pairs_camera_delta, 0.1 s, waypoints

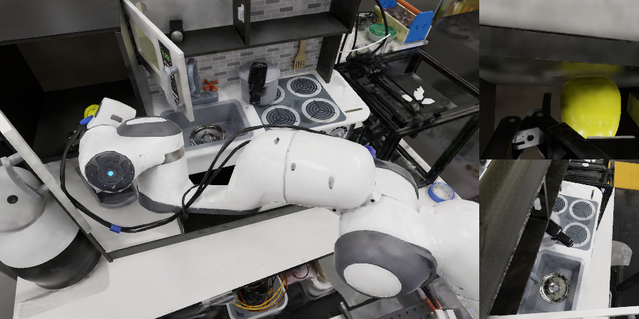R -350 -91 751, -45 -33 83, -86 39 -32, 78. Camera 1151, 0 -64 -77

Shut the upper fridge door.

position x=+20 y=+10 z=-34 rotation rx=-0.1 ry=+0.1 rz=+0.7 grip=+1
